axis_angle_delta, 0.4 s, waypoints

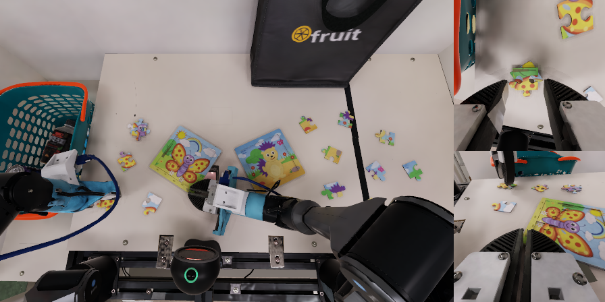R 194 63 21, 20 90 -38, 98 -21 1, 4. L 172 297 29, 2 1 -100, 30 -95 0, 52. Camera 143 -26 585, 28 1 -96, 1 -100 -1

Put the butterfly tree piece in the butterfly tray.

right position: -0.7 -1.3 -2.6; rotation: -0.90 0.43 0.00 5.7; gripper: 0.4
left position: 0.3 0.1 -0.7; rotation: 0.51 -0.86 0.00 0.5; gripper: 5.2
